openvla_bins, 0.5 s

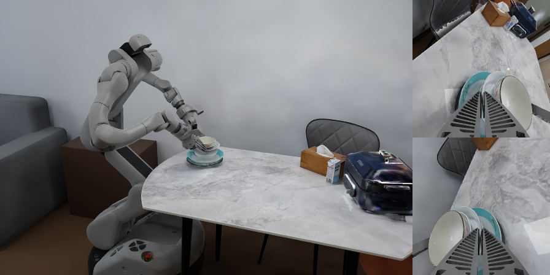R -7 71 2012, 57 48 66, 0 81 -59, 6. L -4 17 2151, 57 79 -20, -1 -24 -97, 5. Camera 851, 0 -94 -34

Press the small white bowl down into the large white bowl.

127 136 131 129 128 128 44 128 136 131 128 127 129 43
